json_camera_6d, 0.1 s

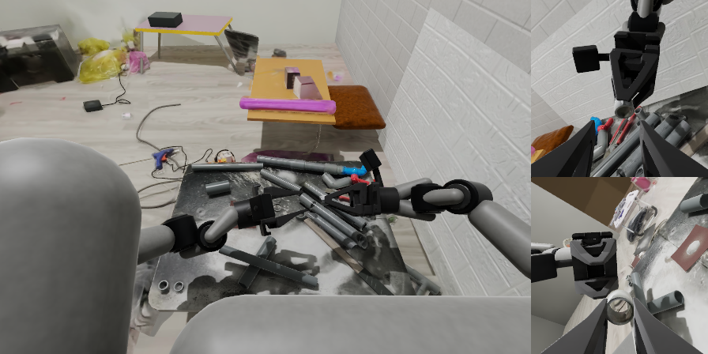R 138 50 568, -100 0 10, 9 18 98, 19. L 71 52 548, 97 -19 15, 21 96 -17, 35. Base. Camera 611, -2 -68 -73
{"right": {"position": [0.138, 0.050, 0.568], "rotation": [0.016, -0.983, 0.184, 0.094, 0.184, 0.978], "gripper": 0.019}, "left": {"position": [0.071, 0.052, 0.548], "rotation": [0.110, -0.199, -0.974, 0.213, 0.962, -0.172], "gripper": 0.035}, "base": [0.000, 0.000, 0.000]}

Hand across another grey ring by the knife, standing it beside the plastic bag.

{"right": {"position": [0.129, 0.048, 0.563], "rotation": [0.043, -0.981, 0.190, 0.026, 0.192, 0.981], "gripper": 0.014}, "left": {"position": [0.071, 0.052, 0.548], "rotation": [0.111, -0.199, -0.974, 0.213, 0.962, -0.172], "gripper": 0.036}, "base": [0.000, 0.000, 0.000]}
